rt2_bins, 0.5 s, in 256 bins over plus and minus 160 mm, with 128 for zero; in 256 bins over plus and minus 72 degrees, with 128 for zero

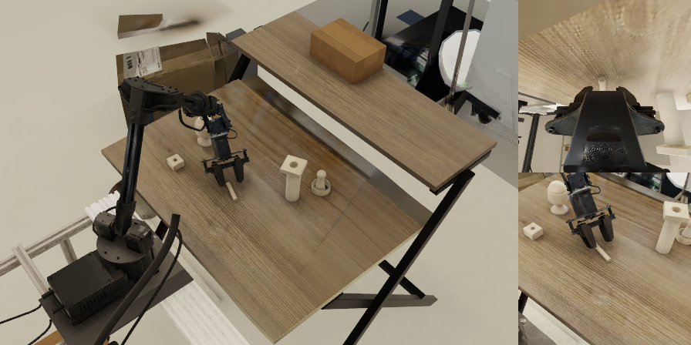R 274 35 28, -23 -66 -72, 94 -33 1, 29. Camera -228 -669 993, 43 52 -74, 77 -64 0

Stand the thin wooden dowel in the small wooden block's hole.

0 127 127 122 128 129 129 255
